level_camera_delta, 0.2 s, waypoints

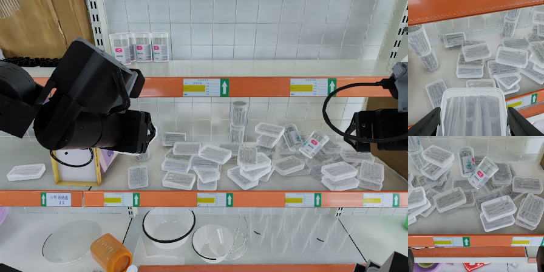R 324 211 413, -1 55 84, 100 0 1, 98. L -125 204 418, 24 45 86, 96 0 -27, 53. Camera 438, 0 46 89, 100 0 0

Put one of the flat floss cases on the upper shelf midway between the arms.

R500500500 L525432495499515501489
